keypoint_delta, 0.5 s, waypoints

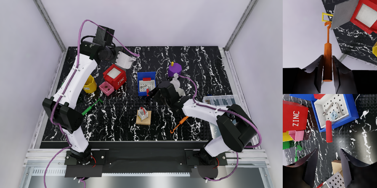R 53 848 489, -33 60 73, 72 66 -22, 38. L -157 645 623, 22 74 63, -36 66 -65, 16. Camera 952, -1 86 51, 100 1 0

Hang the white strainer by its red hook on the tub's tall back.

R498497500493492501499499502 L500500500506490510494510490
